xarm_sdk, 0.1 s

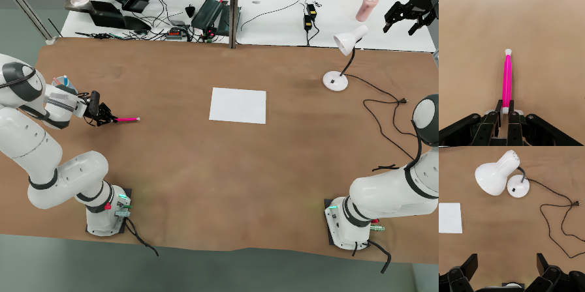R 552 -576 507, -2 6 -100, -1 -100 -6, 88. L 417 597 26, 9 -61 -78, -99 -15 0, 12. Camera -224 12 1169, 41 3 -91, 5 -100 -1
right.set_servo_cartesian([552.0, -575.5, 506.8, -176.3, 1.0, -0.5])
right.set_gripper_position(848)
left.set_servo_cartesian([416.8, 597.4, 26.0, 179.8, -38.4, -81.4])
left.set_gripper_position(120)

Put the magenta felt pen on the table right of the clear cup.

left.set_servo_cartesian([415.7, 597.1, 21.2, 179.8, -38.1, -81.3])
left.set_gripper_position(16)
